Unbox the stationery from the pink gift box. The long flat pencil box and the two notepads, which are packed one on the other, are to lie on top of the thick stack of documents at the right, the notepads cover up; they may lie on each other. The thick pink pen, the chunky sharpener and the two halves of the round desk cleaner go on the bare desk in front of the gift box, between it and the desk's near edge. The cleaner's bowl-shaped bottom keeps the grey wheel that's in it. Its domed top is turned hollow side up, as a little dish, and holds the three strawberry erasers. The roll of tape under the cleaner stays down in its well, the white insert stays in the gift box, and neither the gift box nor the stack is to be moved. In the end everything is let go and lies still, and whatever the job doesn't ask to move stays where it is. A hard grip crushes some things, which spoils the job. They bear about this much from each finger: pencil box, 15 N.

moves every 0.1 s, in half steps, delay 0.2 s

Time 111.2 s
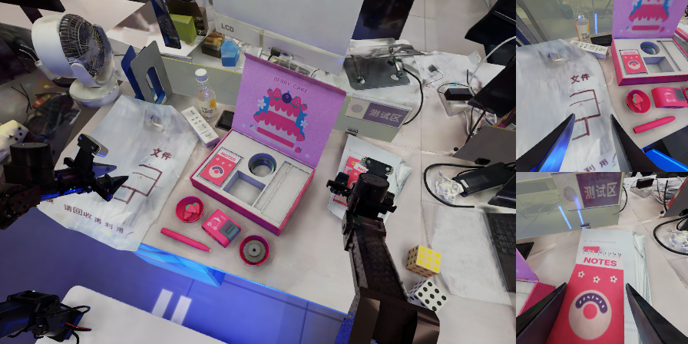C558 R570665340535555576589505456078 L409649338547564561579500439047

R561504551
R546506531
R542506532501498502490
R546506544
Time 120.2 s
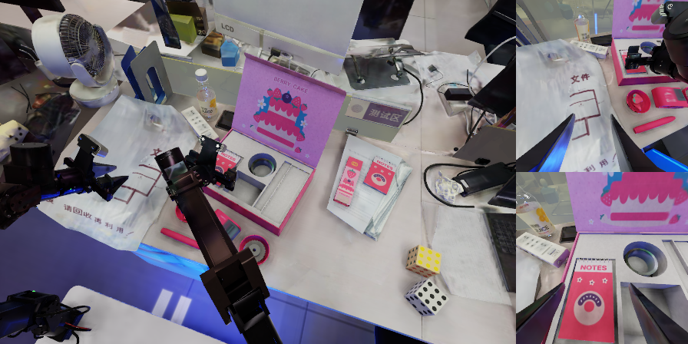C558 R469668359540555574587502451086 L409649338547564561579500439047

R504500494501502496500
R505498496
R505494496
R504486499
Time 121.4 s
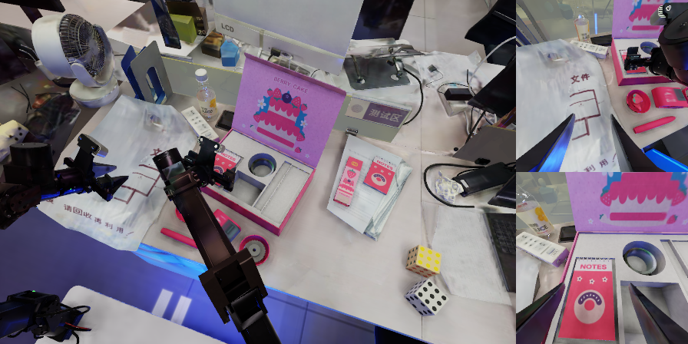C558 R469669359542554573587500450086 L409649338547564561579500439047

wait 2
R496510508
R493520511
R493528511
R496536508
R497530505
R499526503
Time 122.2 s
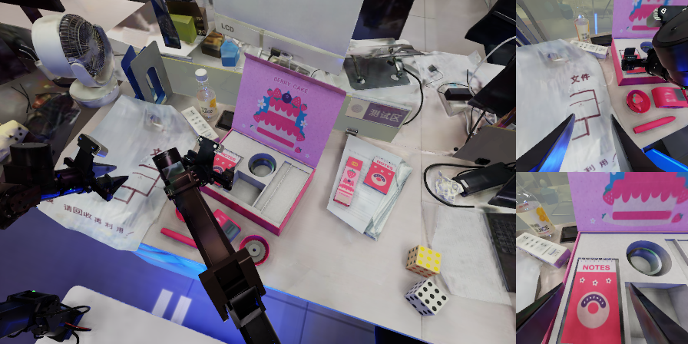C558 R468670360541553574587501450086 L409649338547564561579500439047

R499526503
R499528503
R501528502
R501524502
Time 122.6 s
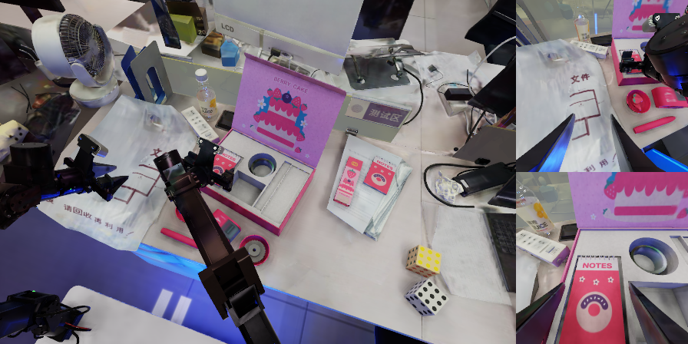C558 R468673361541553574587502450086 L409649338547564561579500439047

R501518502
R503514501
R503512501
R503510501
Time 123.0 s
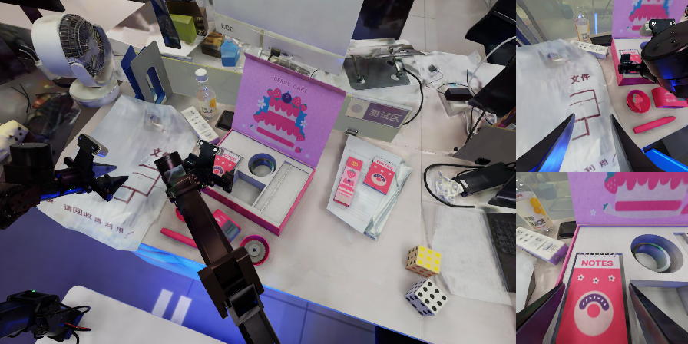C558 R468675361541554574587501450086 L409649338547564561579500439047

R503510501
R503510501
R500508500
hold
hold
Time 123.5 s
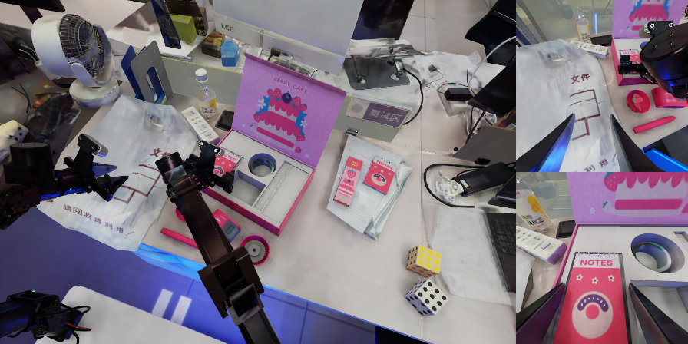C558 R468676361542554573587501450086 L409649338547564561579500439047

hold
R500502500498500501475
R500502500497500499475
R499502498497500499486
R499502498500500500487
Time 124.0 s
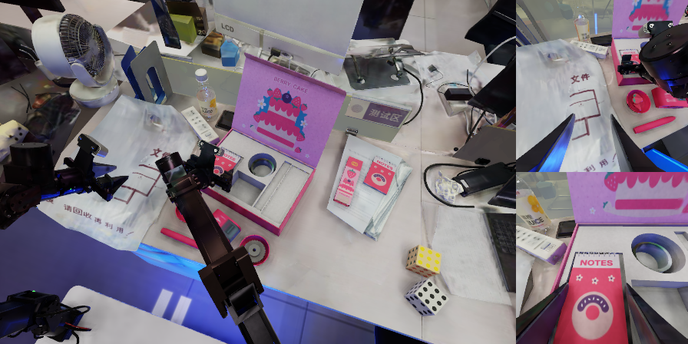C558 R468676361542554573587500450075 L409649338547564561579500439047

R499502498500500500487
R499502498500498500487
hold
hold
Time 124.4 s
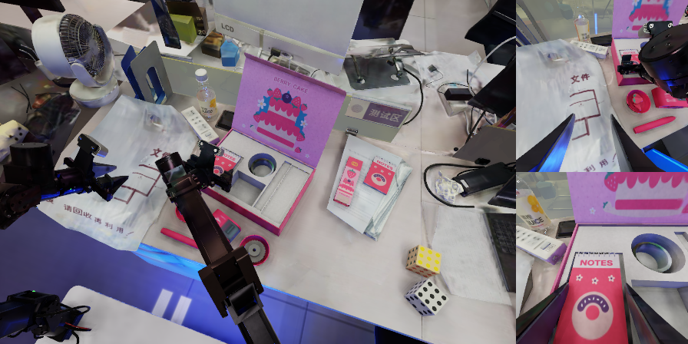C558 R468676361542553573587500450075 L409649338547564561579500439047

hold
hold
R501478497
R503452497
R527444485
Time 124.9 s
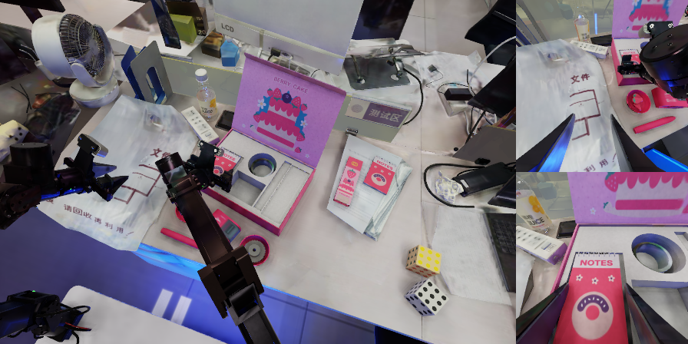C558 R468676361542554574587500451075 L409649338547564561579500439047

R550438479
R539446491509504503490
R542456494510504505490
R553470480507502502490
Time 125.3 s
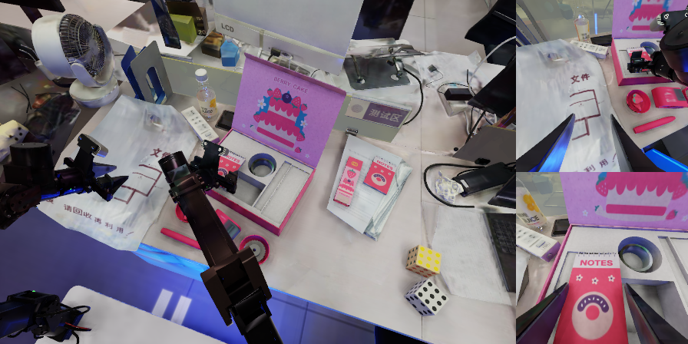C558 R473670357542557571587497451075 L409649338547564561579500439047

R566464476507502502490
R544460492511502503490
R542466492511502503490
R551476481509500503490
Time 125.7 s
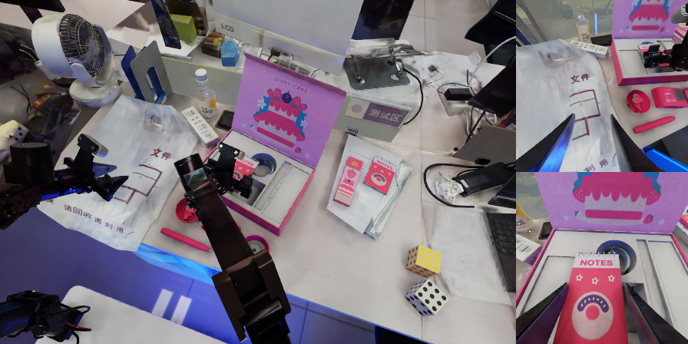C558 R484668352542557570587497450075 L409649338547564561579500439047

R568474477509502503490
R548468492511502503490
R546472493511502503490
R549480482509500501490
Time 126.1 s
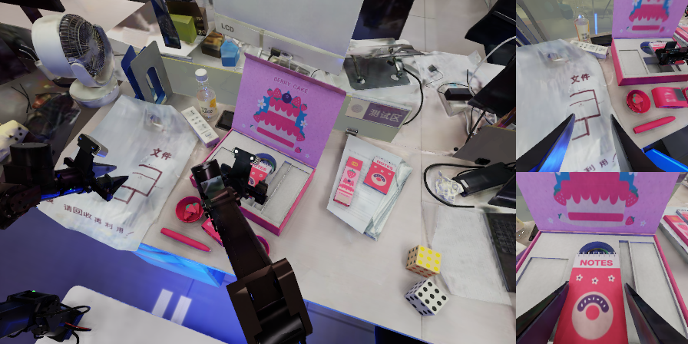C558 R494667347542558570587498450075 L409649338547564561579500439047

R568478477509502501490
R548474492509502501490
R546476493509500501490
R549482484509498501490
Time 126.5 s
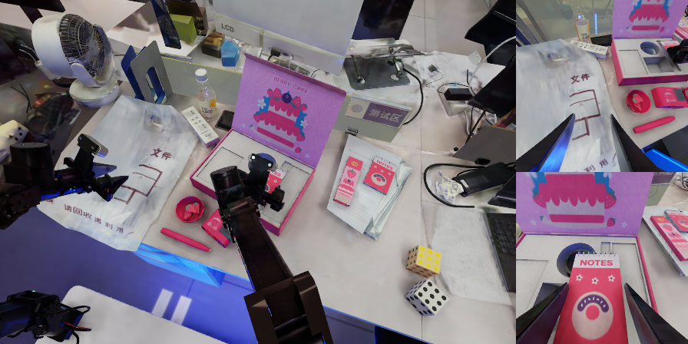C558 R504666342542558570586499450075 L409649338547564561579500439047

R568482477509502501490
R550476492511502501490
R548478492509502501490
R550482486509500501490
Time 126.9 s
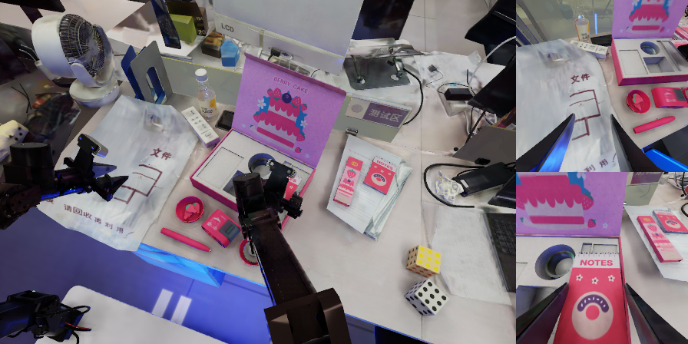C558 R515666337541558570586499449075 L409649338547564561579500439047

R568482477509500501490
R549478490509502501490
R547478495508500499490
R554482492508498499490
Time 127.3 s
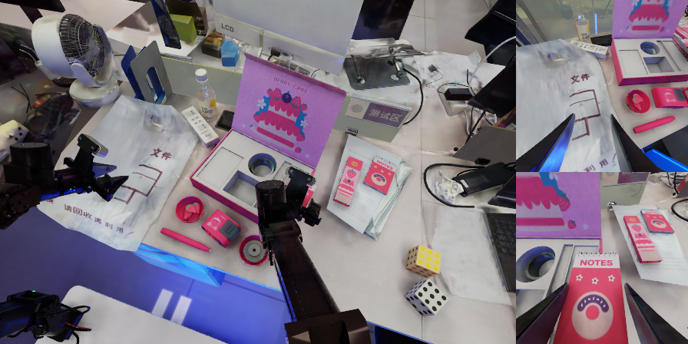C558 R526666332541559570586501449075 L409649338547564561579500439047

R574482488508500499490
R552480498510502499490
R548480505510500499490
R560482510508498499490
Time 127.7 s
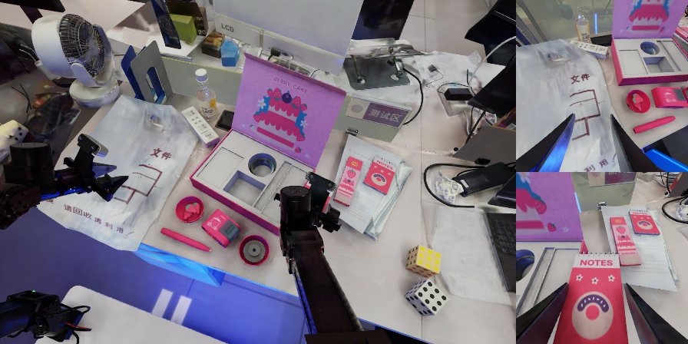C558 R537666328541560569586501449075 L409649338547564561579500439047

R580482507508500499490
R554480510508500499490
R547480520508500499490
R556480530508498499490
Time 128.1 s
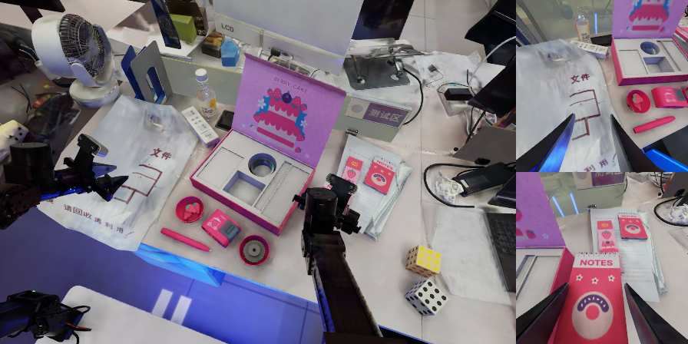C558 R548667327540560569585502448075 L409649338547564561579500439047

R576484532508500497490
R554486524507500496490
R547484533508500497490
R554482547508498497490
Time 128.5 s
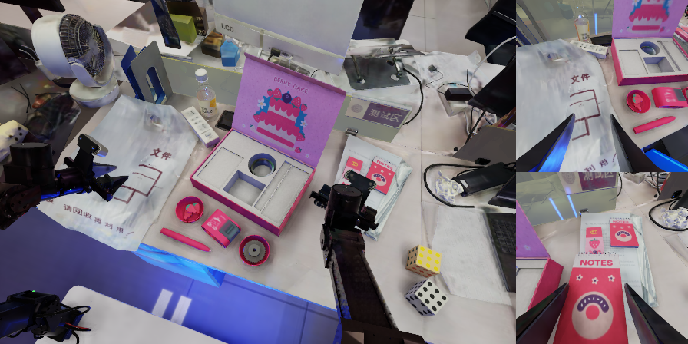C558 R559667329540560569585504448075 L409649338547564561579500439047

R568486551506500498490
R549490534
R544490536
R546486550506498498490
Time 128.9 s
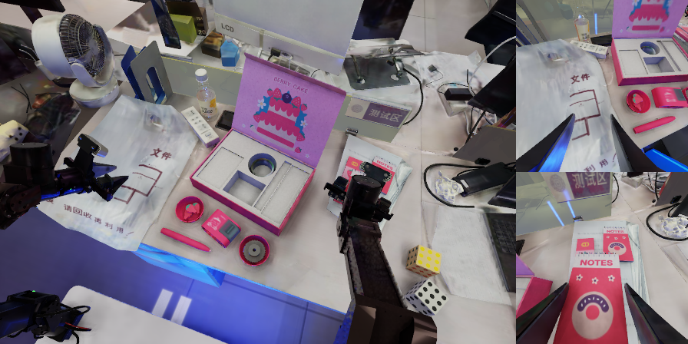C558 R569667336540560570585504448075 L409649338547564561579500439047

R561486558506500498490
R547488539
R544490538
R548488549
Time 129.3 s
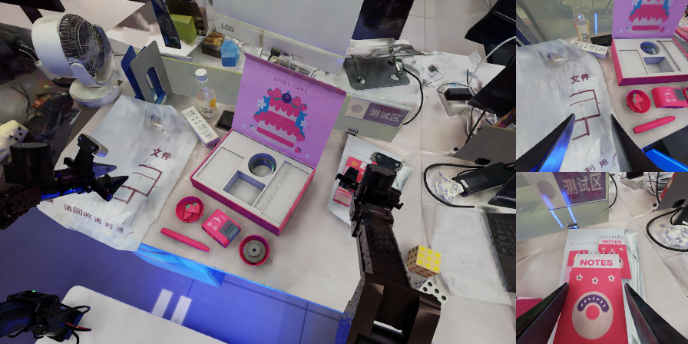C558 R577667343539560570585505448075 L409649338547564561579500439047

R561488558
R546488537
R540500531
R537508536
